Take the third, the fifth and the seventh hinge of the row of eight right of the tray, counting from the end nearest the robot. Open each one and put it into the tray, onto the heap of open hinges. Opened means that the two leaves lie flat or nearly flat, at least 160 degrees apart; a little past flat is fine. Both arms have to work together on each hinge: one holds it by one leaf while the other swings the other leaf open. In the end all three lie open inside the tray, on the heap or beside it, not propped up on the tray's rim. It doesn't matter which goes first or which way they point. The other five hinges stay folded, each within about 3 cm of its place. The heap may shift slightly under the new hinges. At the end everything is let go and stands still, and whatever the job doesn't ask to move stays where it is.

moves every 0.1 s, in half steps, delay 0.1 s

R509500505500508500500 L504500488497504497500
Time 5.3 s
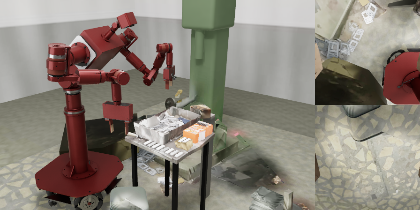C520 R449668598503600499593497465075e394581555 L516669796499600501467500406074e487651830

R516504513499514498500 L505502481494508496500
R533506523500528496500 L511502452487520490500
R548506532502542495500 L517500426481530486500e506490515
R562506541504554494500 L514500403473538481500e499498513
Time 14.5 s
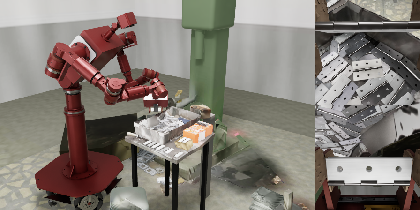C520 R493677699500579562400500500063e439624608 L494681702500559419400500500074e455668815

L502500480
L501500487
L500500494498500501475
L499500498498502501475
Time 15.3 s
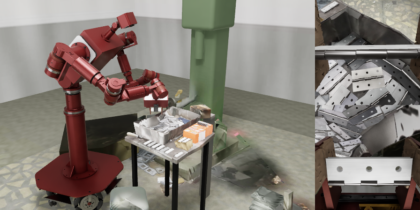C520 R494677699500579561400500500063e439624608 L494682698500558418400500500063e456667812

L499498509
L499498513
L499500520
L500500522
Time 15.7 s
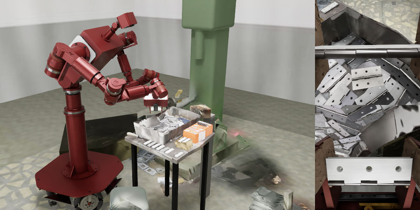C520 R493676700500578563400500500063e440624608 L494680699499557418400500500063e456667813

L500500522
R498502496 L500494522501500497504
R498504494 L500490522
R500506494 L503486518500500500490
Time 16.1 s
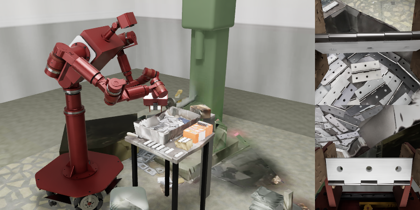C520 R493675702500577564400500499063e440624608 L493680704499558418400500501063e455667816

L501482513
R501504497 L500478506500500500504
R501504497 L500476500
R501502497 L500476494500500500490
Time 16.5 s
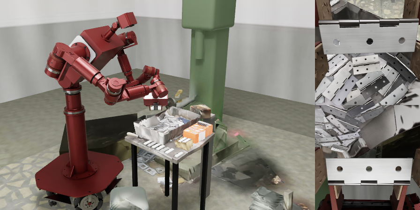C520 R493675701500577563400501499063e440624608 L493677707499559419400500501063e456667817

L502476488
L502480484499500498504
R499504498 L501484480
R499504498 L500488485
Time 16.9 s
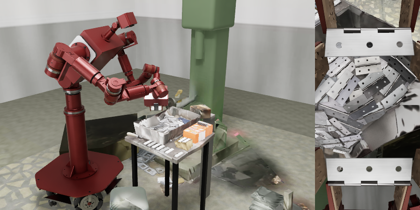C520 R494676700501578562400501500063e440624608 L494674706500560420400500500063e458667815

L500492489498500501490
L500496494
L499498498497500499504
hold
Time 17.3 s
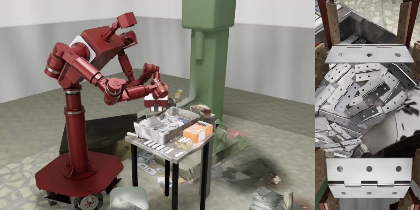C520 R494677699501579562400501500063e440624607 L494672704500559419400500500063e459666813

hold
hold
hold
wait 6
L500492496
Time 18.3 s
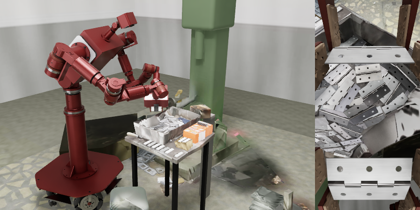C520 R494677699501579562400501500063e440624608 L494672704500558419400500500063e459666813

L500486494
L500490494
L501496493501500502490
L502496495
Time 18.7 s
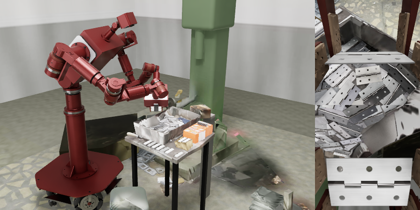C520 R494677699500579562400500501063e440624608 L494671703500559419400500500063e460666812

L501498497500498500504
hold
L500498500500500500490
hold
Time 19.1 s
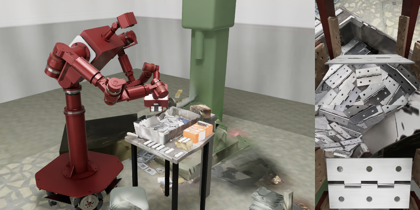C520 R494677699501579562400500500063e440624608 L494670702500559419400501500063e460666811

L500500500501500502504
hold
hold
hold
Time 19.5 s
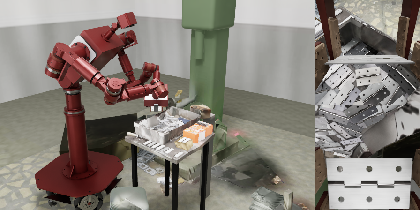C520 R494677699500579562400500501063e440624608 L494670702500559419400500501063e460666811

L500500500500500500514
L500500500500500500511
hold
hold
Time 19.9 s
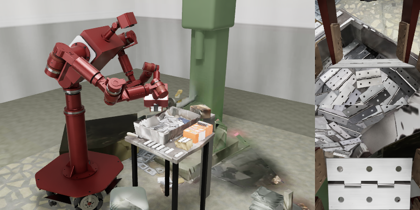C520 R494677699500579562400500500063e440624608 L494669702500558419400501501074e460666811

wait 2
R500506496494500500490 L499500513
R503512492487500499490 L499498524
R507524484470500500490 L500496552
R510536476454500499490 L498494579
